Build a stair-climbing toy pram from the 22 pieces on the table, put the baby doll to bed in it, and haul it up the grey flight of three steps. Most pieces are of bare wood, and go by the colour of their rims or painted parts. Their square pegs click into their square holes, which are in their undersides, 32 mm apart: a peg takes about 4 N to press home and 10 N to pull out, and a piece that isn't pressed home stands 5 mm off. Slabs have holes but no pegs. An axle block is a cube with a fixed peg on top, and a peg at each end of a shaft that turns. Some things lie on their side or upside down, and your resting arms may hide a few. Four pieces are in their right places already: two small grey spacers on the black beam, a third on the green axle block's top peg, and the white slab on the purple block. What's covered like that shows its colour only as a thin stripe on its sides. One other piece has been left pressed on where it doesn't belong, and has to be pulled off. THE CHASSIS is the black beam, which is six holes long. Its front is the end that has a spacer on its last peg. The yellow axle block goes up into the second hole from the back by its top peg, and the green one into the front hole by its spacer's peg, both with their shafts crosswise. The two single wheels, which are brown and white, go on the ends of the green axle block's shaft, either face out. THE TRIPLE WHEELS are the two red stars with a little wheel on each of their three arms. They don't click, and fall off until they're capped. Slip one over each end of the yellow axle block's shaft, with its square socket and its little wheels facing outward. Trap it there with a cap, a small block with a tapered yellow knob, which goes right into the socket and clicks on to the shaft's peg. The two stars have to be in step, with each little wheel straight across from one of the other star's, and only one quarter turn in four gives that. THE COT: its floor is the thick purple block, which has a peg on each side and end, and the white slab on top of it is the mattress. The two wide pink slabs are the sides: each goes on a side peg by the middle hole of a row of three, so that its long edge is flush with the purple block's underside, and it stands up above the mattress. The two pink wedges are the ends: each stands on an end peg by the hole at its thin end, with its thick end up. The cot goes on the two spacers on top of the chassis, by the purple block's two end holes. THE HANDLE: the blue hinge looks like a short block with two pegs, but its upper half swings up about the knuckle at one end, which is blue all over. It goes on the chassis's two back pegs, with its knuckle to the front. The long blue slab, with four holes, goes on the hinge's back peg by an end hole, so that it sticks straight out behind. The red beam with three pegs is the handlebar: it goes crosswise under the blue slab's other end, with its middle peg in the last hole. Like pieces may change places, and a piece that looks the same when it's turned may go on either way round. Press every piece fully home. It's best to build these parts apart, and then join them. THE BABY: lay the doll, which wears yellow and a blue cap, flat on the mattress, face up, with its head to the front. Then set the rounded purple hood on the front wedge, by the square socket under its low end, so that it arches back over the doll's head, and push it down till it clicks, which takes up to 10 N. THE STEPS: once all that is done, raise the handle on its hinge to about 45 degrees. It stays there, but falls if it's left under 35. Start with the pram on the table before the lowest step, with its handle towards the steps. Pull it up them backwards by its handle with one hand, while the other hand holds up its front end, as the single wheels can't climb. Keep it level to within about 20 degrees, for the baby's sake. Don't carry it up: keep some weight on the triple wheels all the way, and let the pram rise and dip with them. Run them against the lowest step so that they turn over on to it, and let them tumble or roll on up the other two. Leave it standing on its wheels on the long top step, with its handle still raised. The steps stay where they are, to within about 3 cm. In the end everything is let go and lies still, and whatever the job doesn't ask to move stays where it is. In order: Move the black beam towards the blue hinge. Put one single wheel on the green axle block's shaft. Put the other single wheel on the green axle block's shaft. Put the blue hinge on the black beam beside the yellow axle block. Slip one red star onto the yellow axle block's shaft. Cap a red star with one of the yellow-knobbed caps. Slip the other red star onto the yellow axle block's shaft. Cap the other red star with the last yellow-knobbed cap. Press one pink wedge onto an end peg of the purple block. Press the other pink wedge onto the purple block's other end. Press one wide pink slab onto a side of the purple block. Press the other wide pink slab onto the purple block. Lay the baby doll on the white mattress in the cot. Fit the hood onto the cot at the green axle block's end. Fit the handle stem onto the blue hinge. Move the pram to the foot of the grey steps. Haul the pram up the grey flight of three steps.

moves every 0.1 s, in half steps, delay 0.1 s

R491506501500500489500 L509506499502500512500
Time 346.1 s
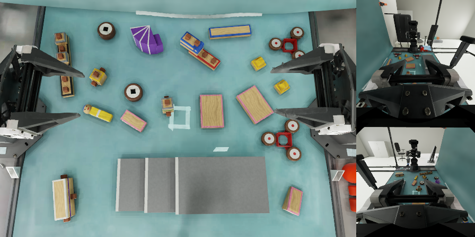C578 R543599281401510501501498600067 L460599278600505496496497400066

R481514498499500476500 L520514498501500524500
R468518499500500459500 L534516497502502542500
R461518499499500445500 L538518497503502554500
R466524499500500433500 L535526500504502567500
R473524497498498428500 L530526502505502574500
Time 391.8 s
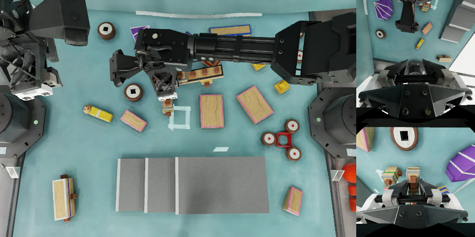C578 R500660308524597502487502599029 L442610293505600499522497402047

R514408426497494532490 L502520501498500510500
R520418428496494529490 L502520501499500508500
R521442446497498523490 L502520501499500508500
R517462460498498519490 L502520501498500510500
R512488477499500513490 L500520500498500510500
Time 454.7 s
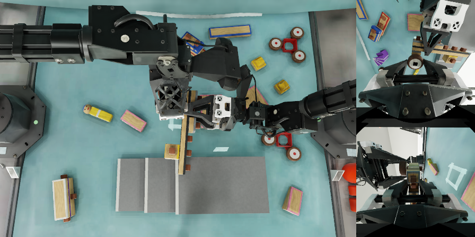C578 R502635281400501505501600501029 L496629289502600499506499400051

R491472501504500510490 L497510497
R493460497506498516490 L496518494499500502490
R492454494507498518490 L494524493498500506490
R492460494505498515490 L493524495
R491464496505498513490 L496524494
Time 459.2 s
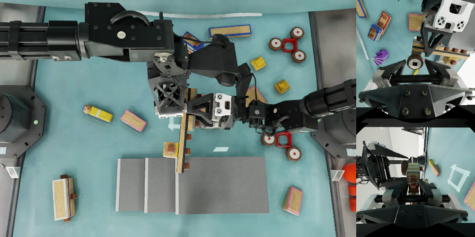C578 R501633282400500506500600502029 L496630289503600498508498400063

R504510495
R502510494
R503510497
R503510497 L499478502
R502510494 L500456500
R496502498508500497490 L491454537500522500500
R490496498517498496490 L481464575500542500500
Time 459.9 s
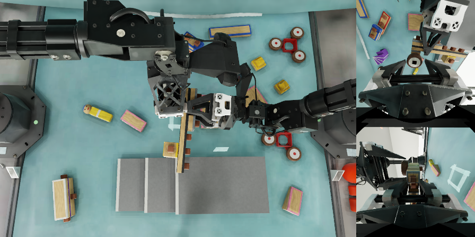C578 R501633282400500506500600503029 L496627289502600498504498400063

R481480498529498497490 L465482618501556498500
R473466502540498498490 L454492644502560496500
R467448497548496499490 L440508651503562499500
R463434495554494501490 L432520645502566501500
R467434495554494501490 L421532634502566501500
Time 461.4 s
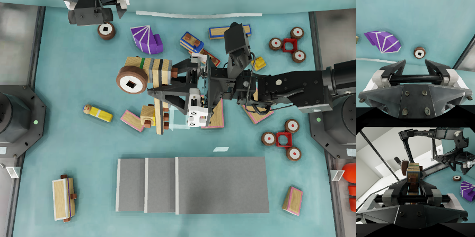C578 R488605287400503505506532594029 L449652355498600500400498496064

R493458517553502499490 L480542500
R495468517552502500490 L489530495
R497478518551502498490 L488520493
R497494516551502498490 L488512493
R497502516550502500490 L488510493
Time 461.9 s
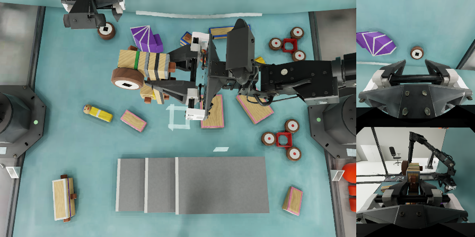C578 R487601290400503508507493599029 L448656356499600501400499498064

R500516515550500500490 L489510495
R502538516550502495490 L490510493
R505556515551502493490 L489510495
R510566513551502493490 L490510493
R513570514549500493490 L489508495
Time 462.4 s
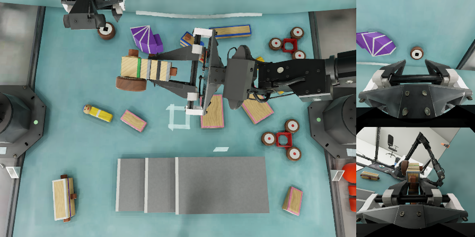C578 R488605294400500510508451587029 L448656356499600501400499498064

R514572513549500493490 L489508495
R519572512549502493490 L489508495
R522574509549502493490 L489508495
R525574508549500493490 L489508495
R527574507549500493490 L491508496
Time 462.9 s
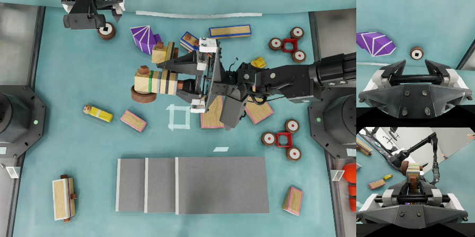C578 R492617296401499510506418557029 L447656356499600501400499498064

R530572506549500493490 L493506497
R534570506549500493490 L497502497
R534564506544500493490
R533560503540500493490
R530552502531500494490
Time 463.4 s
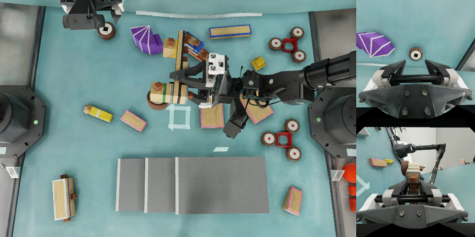C578 R498629298400498510504402518029 L447657356499600500400499498064

R529548499527500494490
R523540501518500493490
R520534498513500495490
R514528497505500493490
R509522499
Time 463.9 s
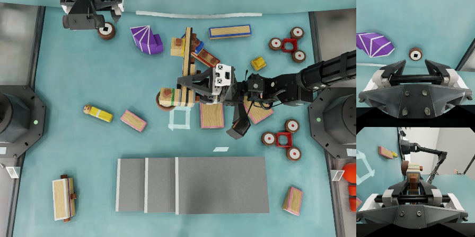C578 R502634298400497509503400497029 L447657356498600500400498498064

R509522499496500494490
R506520501495500496490
R506520501495500496490
R506520501496502494490
R507518499496500494490
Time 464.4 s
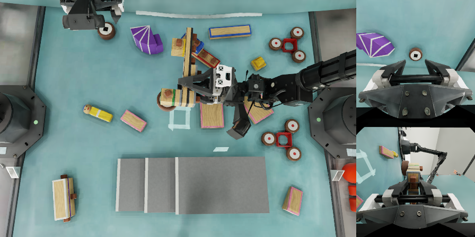C578 R502634298400497509503400496029 L447657355498600499400498498064

R506520501494500493490
R506518501493500495490
R507518499495500496490
R506516501495502496490
R506518501493502495490
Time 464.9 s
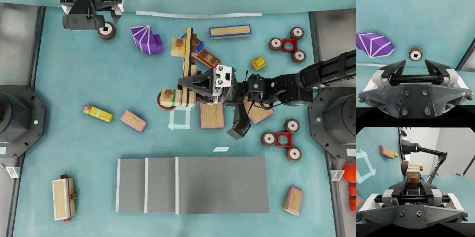C578 R502634298400497509502400496029 L447657355498600499400498498064

R508518501495502496490
R506516501495500496490
R507518499494500493490
R507520499494500493490
R507518499493500495490
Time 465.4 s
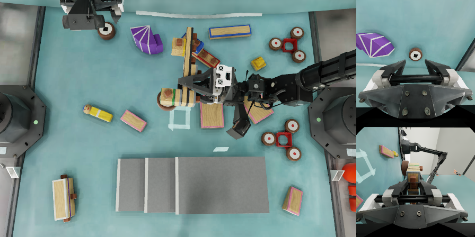C578 R502634298400497509502400496029 L446657355498600499400498498064

R507516499495500496490
R507516499495500496490
R506518501493500495490 L504512495
R506516501495500496490 L504526491
R506516501493500495490 L505534487
R507516499493500495490 L504536486
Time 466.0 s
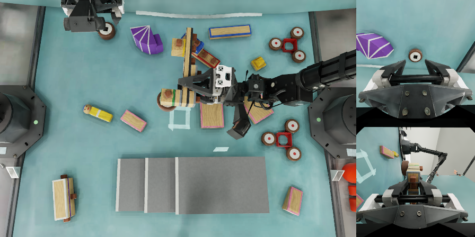C578 R502634298400498509502400496029 L446660355498600499400498497064

R506516501495502496490 L505534489
R506516501493502495490 L503532493
R506518501493502495490 L504530495
R507516499495500496490 L503530497
R506516496495500496490 L501520498
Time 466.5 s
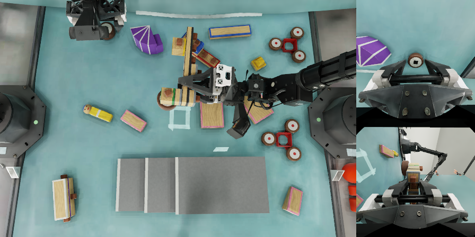C578 R502634299401497510502400496029 L446667354498600499400498497064

R506516496495500496490 L498508499
R506518496495500496490 L496504498
R506518496495500496490
R505518498493500495490
R506518496494500493490
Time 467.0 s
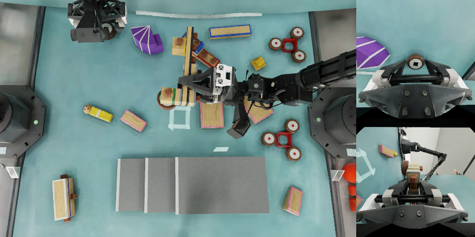C578 R502634299401497510503400496029 L446668354498600499400498497064

R506518496495500496490
R506518496495500496490
R505516498495500496490
R506518496494500493490
R506520496494500493490
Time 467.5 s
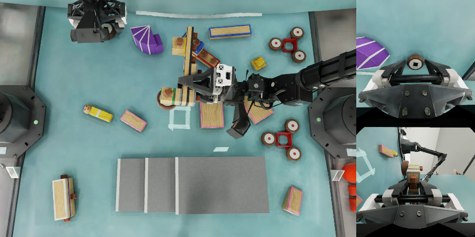C578 R502634299401497510502400496029 L446668354498600499400498497064

R506516496495500496490
R506516496495500496490
R506516496495500496490
R506516496495498496490
R506516496495498496490
R506518496495500496490 L503500499500500500460
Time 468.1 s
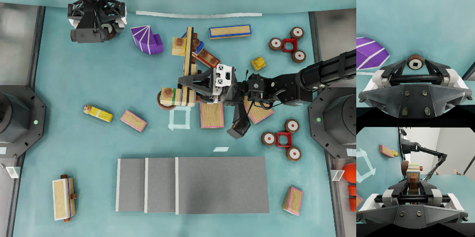C578 R502634299400497510502400496029 L446668354498600499400498497064

R507516499493500495490 L500500500500500500460
R507518499493500495490 L502498501501500498460
R507520499494500493490 L500498500500500500460
R507518499493500495490 L500498500500500500460
R506518501493500495490
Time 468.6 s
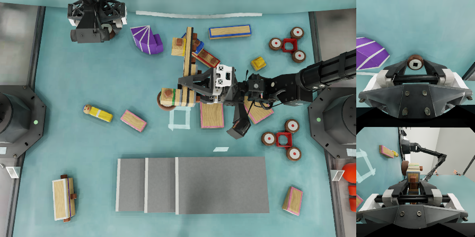C578 R502634298400497509502400496029 L446668354498600499400498498051

R506516501493500495490
R507518499493502495490
R507518499493502495490
R507518499493500495490
R506518496495500496490
R505516498495500496490
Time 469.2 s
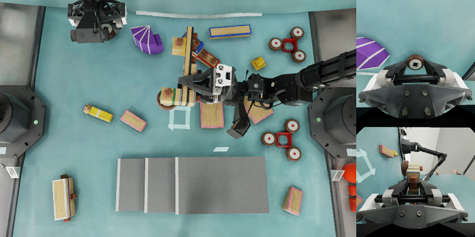C578 R502634299401497510502400496029 L446668354498600499400498498051

R505516498493500495490
R507518499494500493490
R505518498494500493490
R507518499493500495490
R505514498495500496490
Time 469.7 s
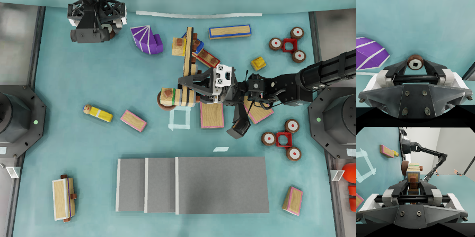C578 R502635299400498510502400496029 L446668354498600499400498498051

R507516499495500496490
R505514498495500496490
R505514498495500496490
R506514501495500496490
R507514499495500496490
R505516498495500496490
R506514501495502496490
R507516499495500496490
R505514498494500498490
R507516499495500496490
R507516499493500495490
R505516498493500495490
R507518499493500495490
R505516498493500495490 L500478500
R506516501493500495490 L502456501
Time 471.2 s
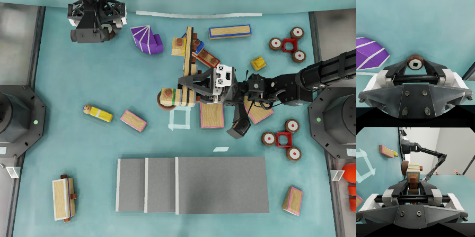C578 R502634299400497509502400496029 L446668354498600499400498498051

R506518501493502495490 L518424479496492505490
R505518498493500495490 L531408457492484509490
R505516498493500495490 L543394429489480515490
R507518499493500495490 L547384416488478519490
R507518499493500495490 L535380408490476524490
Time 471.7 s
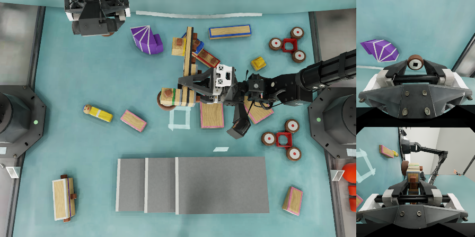C578 R502634299400497510502400496029 L451651345491599493401491486051

R505516498493500495490 L527378407492476525490
R507518499493500495490 L517378405495478526490
R507516499493500495490 L510376404498478525490
R506516501493500495490 L512380405501482522490
R505516498493500495490 L515380404505486519490
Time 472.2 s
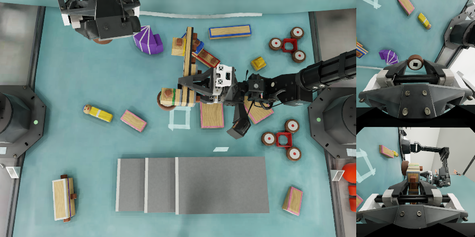C578 R502634298400497509502400496029 L456623322472595485411469467051

R507518499493500495490 L554406410511498505490
R507518499493502495490 L588428416515510491490
R506518501493502495490 L616466426514520478490
R506518501493500495490 L628492433512524472490
R506518496495500496490 L624508440508524471490
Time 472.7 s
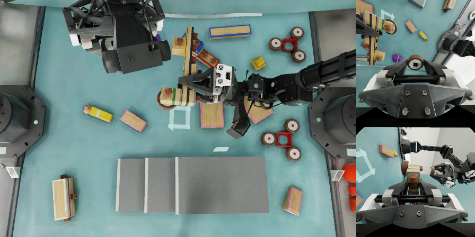C578 R502634299401497510502400496029 L471609306477597494408476469051

R506518496494500493490 L614508442507522473490
R507518499494500493490 L591512450505518478490
R506518496493500495490 L575514456504514480490
R506516496495500496490 L546524474503508488490
R505514498495500496490 L524532490501504494490
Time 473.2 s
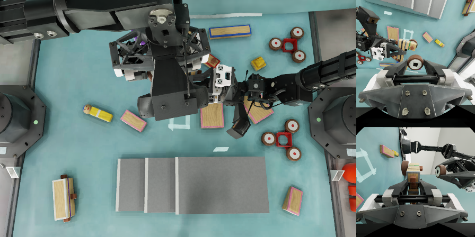C578 R502635299401498510502400496029 L493611295495600501402495483051

R506514496495500496490 L510524498
R506516496495500496490 L502516501
R506514496495500496490 L499510502
R506516496495500496490 L500508500
R506516496495500496490 L500508500
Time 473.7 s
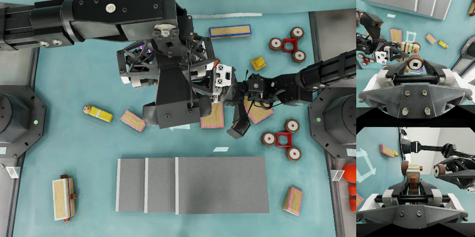C578 R502634299401497510502400496029 L494614294497600502401497484051

R506514496495500496490 L499508502
R506516496495500496490 L499508502
R506516496495500496490 L501506503
R506514496495500496490 L499508502
R506514496495500496490 L500508500
R506516496495500496490 L501506503
R506516496495500496490 L499506502
R506516496495498496490 L499506502
R506516496495498496490 L499506502
R506516496495500496490 L500504500
R507516499493500495490 L501508503
R507518499493500495490 L499506502
R507516499493500495490 L499506502
R506516501493500495490 L500508500
R507518499493500495490 L500508500
R507516499493500495490 L501508503
R504516500493502495490 L499506502
R504516500493502495490 L502516496500482504490
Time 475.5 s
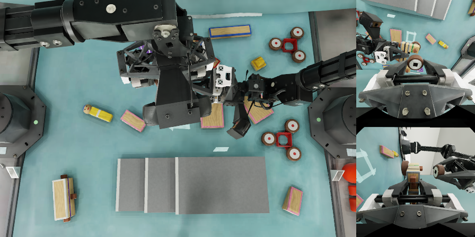C578 R502634299400497509502400496029 L494614294497600502401497484051

R507516499493500495490 L504526491500464504490
R506514496495500496490 L505530487501454507490
R506518496495500496490 L506528485502454505490
R505514498495500496490 L505526483502454505490
R506516496495500496490 L505520487503454503490
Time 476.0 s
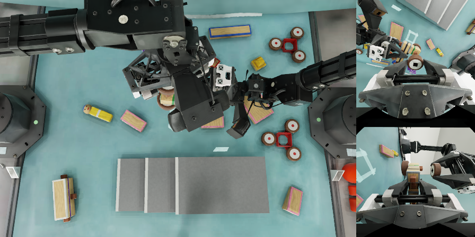C578 R502634299401497510502400496029 L494618292493600501413495451051

R506516496495500496490 L504522491501472503490
R506518496493500495490 L503522493499490502490
R506516496493500495490 L502526496
R506518496495500496490 L499532497
R506516496495500496490 L499530497
